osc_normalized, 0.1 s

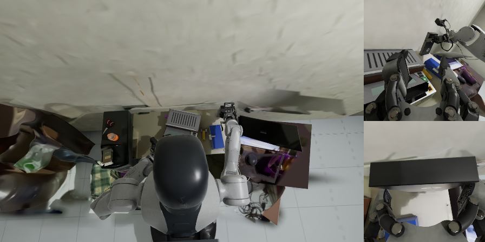R 527 -364 80, 81 -4 -58, -6 -100 -1, 119. L 306 43 189, 68 -72 13, -71 -60 37, 49. Camera 70 -22 1280, 31 0 -95, -5 -100 -2

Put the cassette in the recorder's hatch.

[0.011, 0.001, -0.011, 0.000, 0.000, 0.000, -0.91, 0.000, 0.000, 0.000, 0.000, 0.000, 0.000, 0.17]
